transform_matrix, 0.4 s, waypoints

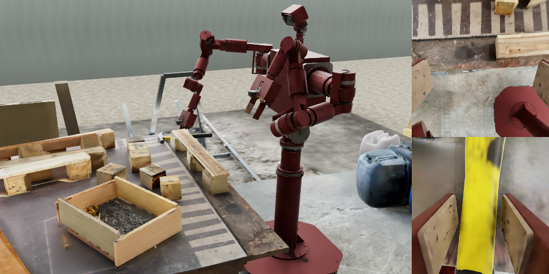R 511 -323 20, 46 16 -87, 5 -99 -15, 29. L 405 408 355, 46 0 -89, -2 -100 -1, 74. Base. Camera 1038 1853 830, -28 -90 -34, -96 30 0
right matrix: 0.886 0.053 0.461 0.511 -0.024 -0.987 0.161 -0.323 0.463 -0.153 -0.873 0.020; gripper: 0.029
left matrix: 0.887 -0.024 0.461 0.405 -0.025 -1.000 -0.004 0.408 0.461 -0.008 -0.887 0.355; gripper: 0.074
base: 0.000 0.000 0.000

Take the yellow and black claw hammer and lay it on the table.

right matrix: 0.889 0.051 0.455 0.508 -0.022 -0.988 0.152 -0.322 0.457 -0.145 -0.877 0.028; gripper: 0.001
left matrix: 0.887 -0.024 0.461 0.405 -0.026 -1.000 -0.004 0.408 0.461 -0.009 -0.887 0.355
